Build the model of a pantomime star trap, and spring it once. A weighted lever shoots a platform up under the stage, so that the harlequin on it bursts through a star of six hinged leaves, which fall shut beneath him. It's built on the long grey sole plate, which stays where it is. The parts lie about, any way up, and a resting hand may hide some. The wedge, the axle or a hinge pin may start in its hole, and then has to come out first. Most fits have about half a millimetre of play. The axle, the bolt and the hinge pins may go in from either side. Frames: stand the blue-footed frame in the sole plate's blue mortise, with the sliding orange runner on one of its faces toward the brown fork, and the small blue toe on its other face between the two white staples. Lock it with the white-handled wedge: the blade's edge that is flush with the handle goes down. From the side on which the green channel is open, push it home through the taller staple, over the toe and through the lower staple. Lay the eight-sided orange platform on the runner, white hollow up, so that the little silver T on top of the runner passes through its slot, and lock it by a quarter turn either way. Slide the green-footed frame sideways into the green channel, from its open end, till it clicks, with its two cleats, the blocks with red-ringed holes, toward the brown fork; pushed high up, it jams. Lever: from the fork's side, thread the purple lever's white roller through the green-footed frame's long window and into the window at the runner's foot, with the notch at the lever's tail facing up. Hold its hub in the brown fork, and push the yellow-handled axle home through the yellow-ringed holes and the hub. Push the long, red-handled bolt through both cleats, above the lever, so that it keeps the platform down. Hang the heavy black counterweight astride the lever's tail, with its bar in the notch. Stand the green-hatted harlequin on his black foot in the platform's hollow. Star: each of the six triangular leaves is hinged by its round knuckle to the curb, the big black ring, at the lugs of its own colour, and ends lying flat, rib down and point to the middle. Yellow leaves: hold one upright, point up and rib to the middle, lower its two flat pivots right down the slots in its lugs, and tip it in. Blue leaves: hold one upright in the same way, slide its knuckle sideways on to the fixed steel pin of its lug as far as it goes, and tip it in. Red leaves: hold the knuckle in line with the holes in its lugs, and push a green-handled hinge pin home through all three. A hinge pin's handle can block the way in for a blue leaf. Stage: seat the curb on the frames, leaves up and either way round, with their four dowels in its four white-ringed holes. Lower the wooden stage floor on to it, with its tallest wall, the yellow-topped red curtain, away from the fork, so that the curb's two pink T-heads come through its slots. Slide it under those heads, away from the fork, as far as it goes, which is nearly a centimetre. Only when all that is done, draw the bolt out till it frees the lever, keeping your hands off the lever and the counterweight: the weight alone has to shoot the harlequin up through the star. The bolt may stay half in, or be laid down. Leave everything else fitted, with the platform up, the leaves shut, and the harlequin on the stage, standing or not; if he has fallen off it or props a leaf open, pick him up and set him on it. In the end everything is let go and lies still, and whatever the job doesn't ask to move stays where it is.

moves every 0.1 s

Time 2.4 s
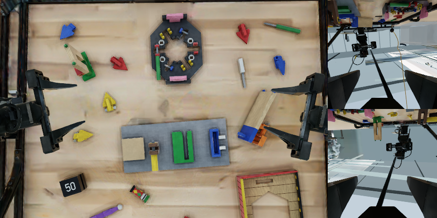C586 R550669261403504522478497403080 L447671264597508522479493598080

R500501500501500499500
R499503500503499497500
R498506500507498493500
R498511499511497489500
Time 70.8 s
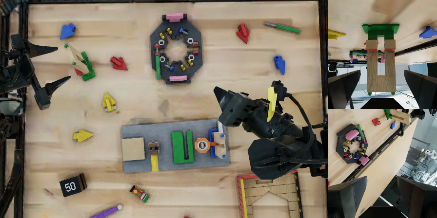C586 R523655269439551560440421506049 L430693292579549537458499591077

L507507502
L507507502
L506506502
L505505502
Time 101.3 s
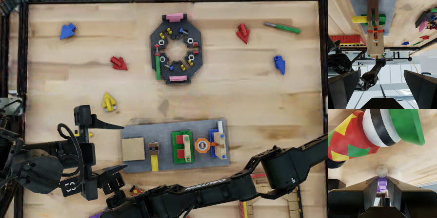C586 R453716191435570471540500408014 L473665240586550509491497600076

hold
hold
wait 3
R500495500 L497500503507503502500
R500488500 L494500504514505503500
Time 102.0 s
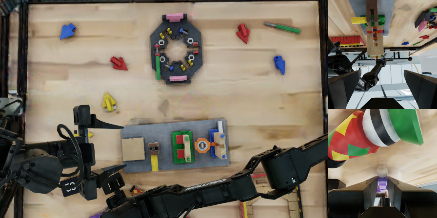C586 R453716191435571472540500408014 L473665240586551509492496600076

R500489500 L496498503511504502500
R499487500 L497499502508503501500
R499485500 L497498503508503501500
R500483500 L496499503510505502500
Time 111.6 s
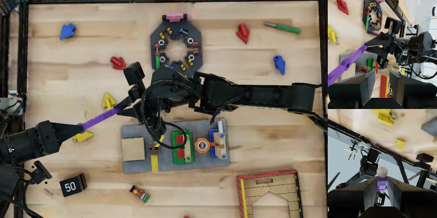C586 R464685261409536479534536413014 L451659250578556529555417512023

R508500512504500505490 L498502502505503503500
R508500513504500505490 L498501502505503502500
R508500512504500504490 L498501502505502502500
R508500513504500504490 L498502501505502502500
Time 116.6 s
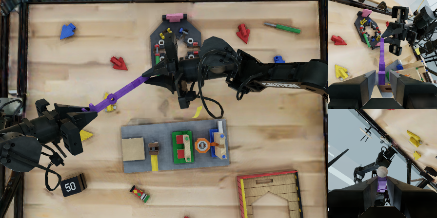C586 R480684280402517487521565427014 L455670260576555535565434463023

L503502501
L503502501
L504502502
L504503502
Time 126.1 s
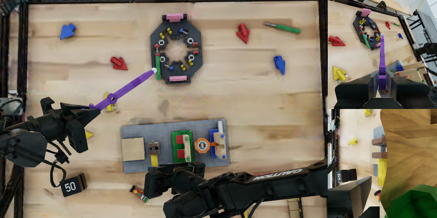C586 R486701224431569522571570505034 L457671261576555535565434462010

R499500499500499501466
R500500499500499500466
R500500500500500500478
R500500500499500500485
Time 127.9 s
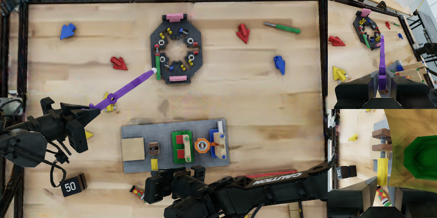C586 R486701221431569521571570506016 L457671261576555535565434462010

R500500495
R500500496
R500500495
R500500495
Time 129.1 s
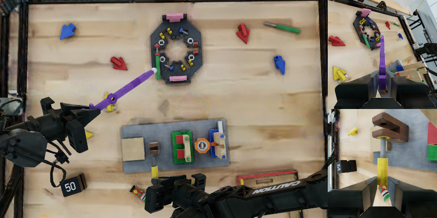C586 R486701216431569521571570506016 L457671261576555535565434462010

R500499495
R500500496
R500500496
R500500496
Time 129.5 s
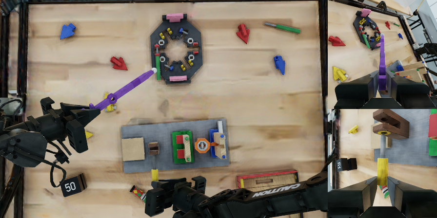C586 R486701214430568521571570506016 L457671261576555535565434462010

R501501495
R501500497
R500499496
R500500496
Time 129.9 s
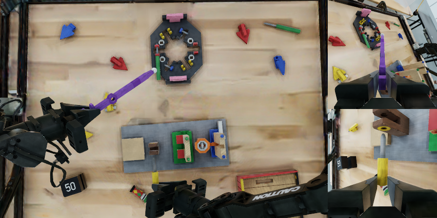C586 R486701213430568521571570506016 L457671261576555535565434462010

R500500496
R500500497
hold
hold
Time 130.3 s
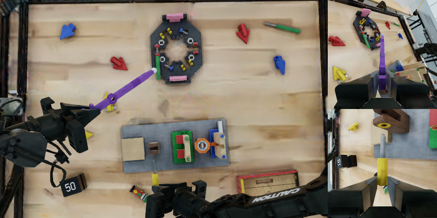C586 R486701212430568521571570506016 L457671261576555535565434462010

hold
L501501499501501501491
L502501495504505503491
L504502490507510506491
L506503485511515509491
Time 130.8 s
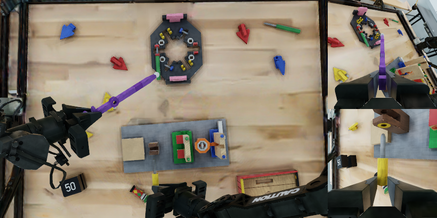C586 R486701212430569521571570506016 L458672259576556533565438455010

L508504481514519511491
L508505478516522513491
L508505475517525513491
L507506474517526513491
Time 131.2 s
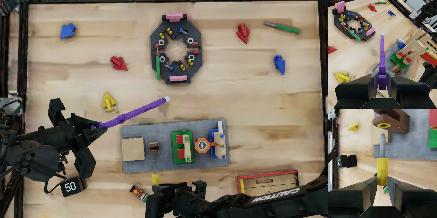C586 R486701212430569521571570506016 L461674250574564521553464423010

L506506474518527512491
L505507474517527511491
L504507475516525510491
L503506477514523509491
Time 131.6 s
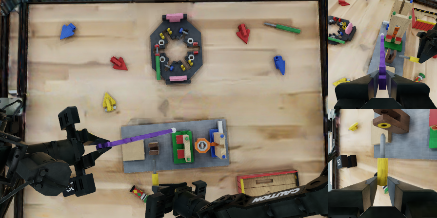C586 R486701212430568521571570506016 L463677239569571510524490403010

L502505481511519507491
L501504486508515505491
L501503492505509503491
L501501496502504501491
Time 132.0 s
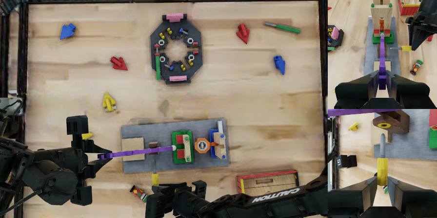C586 R486701212430568521571570506016 L463678234566575505506501400010

hold
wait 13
L499500501
L500500501500499501491
L501502501
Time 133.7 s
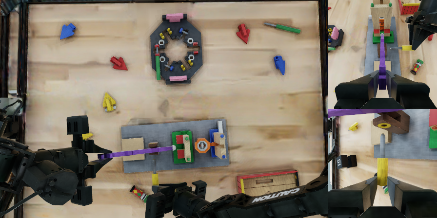C586 R486701212430568522571570506015 L464678234566575505506501400010

L503502500
L504503501
L504502500
L503502500
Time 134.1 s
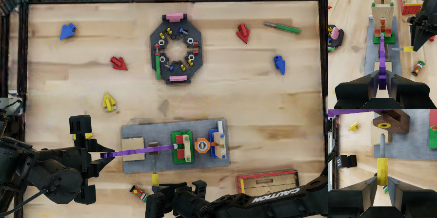C586 R486701212430568522571570506015 L465679235565576506507501400010

L504502500
L504502501
L503502501
L504501501
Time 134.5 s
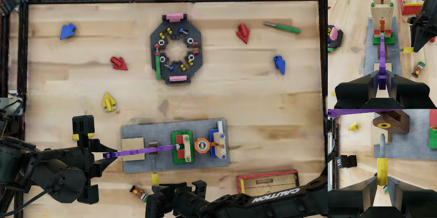C586 R486701212430568522571570506015 L466680235565576505507501400010

L504503501
L505503500
L503502500
L503501501
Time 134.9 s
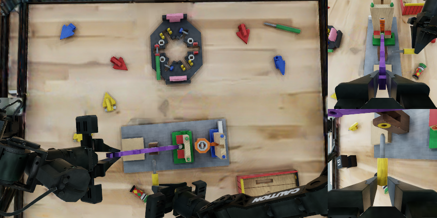C586 R486701212430568522571570506015 L468681235565576505507501400010

L504502501
L505503501
L504502501
L503502501
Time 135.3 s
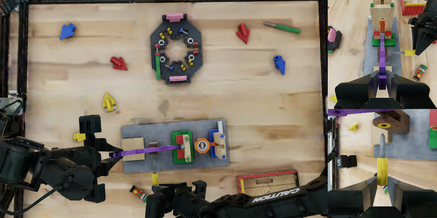C586 R486701212430568522571570506015 L469682235565576505507501400010

L504502501
L504503500
L504502500
L504502500
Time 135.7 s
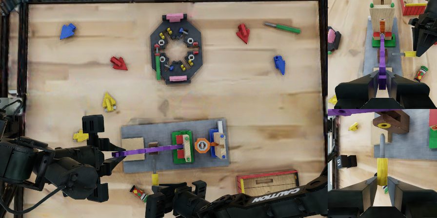C586 R486701212430568522571570506015 L471683235565576505507501400010

L504502501
L504503501
L503502501
L503502500
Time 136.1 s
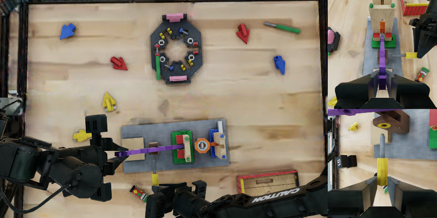C586 R486701212430568522571570506015 L472684235565576505507501400010

L504502501
L504502501
L503502500
L503502500
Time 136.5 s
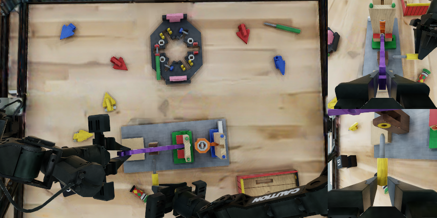C586 R486701212430568522571570506015 L474685235565576505507501400010

L504503501
L504502501
L503502501
L503502500
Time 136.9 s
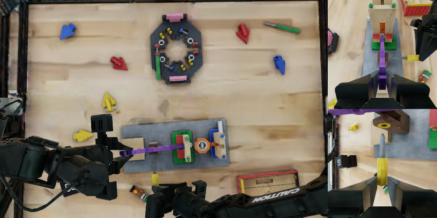C586 R486701212430568522571570506015 L475686235565576505507501400010

L504503500
L505502501
L503502501
L503502501
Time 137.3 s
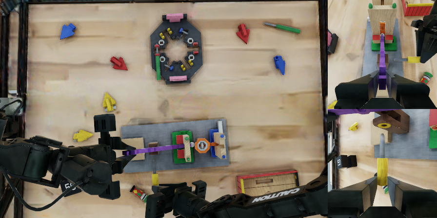C586 R486701212430568522571570506016 L476687236565576505507501400010

L504503500
L505502500
L503502501
L503501501
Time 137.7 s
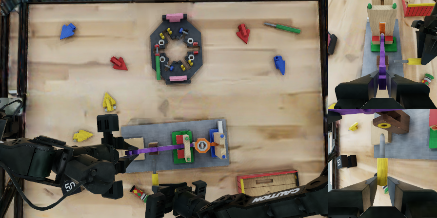C586 R486701212430568522571570506016 L478688236565576505507501400010

L504502500
L503501500
L503501500
L504501501
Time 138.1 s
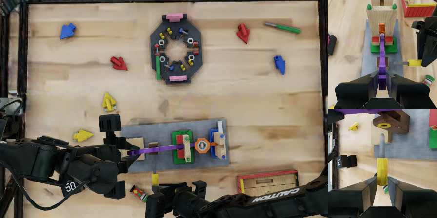C586 R486701212430568522571570506016 L479688236565576505507501400010

L503501501
L501502500500500498491
L499503500501500496491
L498505501501499496491
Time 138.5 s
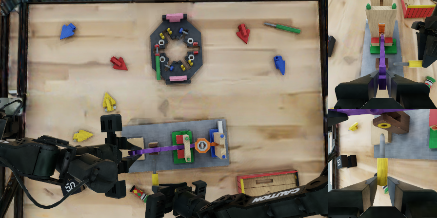C586 R486701212430568522571570506016 L480689235567574505507501400010

L499504501
L499504501500500497491
L499504500500500497491
L498505500500500497491
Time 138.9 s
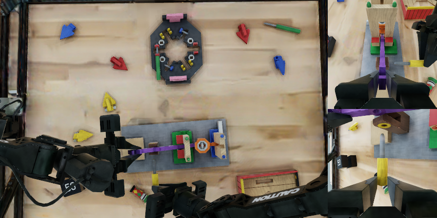C586 R486701212430568522571570506016 L479691236570571506507501400010

L499503500500500497491
L499503501500500497491
L499504501500499497491
L498505500501500497491
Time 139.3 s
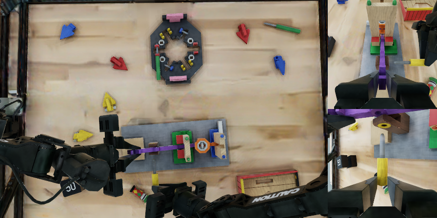C586 R486701212430568522571570506016 L479692236573568506507501400010

L499503500
L498504500500500498491
L499504501500500497491
L498506501500499497491
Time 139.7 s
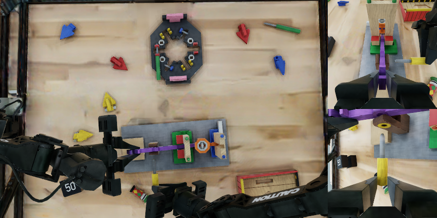C586 R486701212430568522571570506016 L478694236576565506507501400010

L499504500
L498504501500500498491
L498504500500500497491
L498505500501500496491
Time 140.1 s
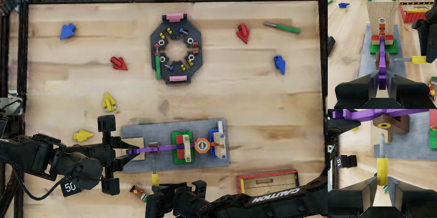C586 R486701212430568522571570506016 L478695235579562506507501400010

L499504500
L498505501500500498491
L498504501500500497491
L498505500
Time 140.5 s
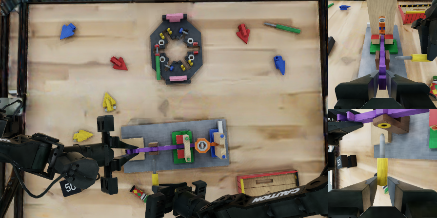C586 R486701212430568522571570506016 L477697235581558506507501400010

L499504500500500498491
L499502500
hold
hold
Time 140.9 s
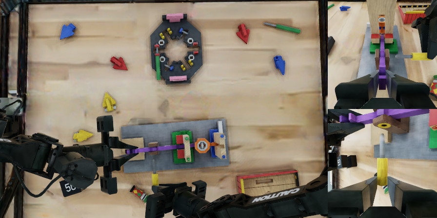C586 R486701212430569521571570506016 L477698235582557506507501400010

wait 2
R500501502499500499490
R500500504498500498490
R500500503
R500500503
R500499503
